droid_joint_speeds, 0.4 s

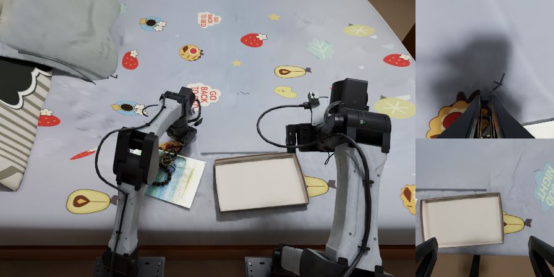R joints -12 76 98 -83 -6 -12, 276 -270 314, 47 0 -88, 3 -100 1, 98. L joints -18 135 115 -67 0 15, 444 86 41, 3 -2 -100, -54 -84 0, 14. Camera -83 -9 869, 55 0 -84, 0 -100 0

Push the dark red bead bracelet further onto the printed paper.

[0.00, 0.00, 0.00, 0.00, 0.00, 0.00, 0.00, 0.03, -0.20, -0.33, 0.15, 0.00, 0.04, 0.86]
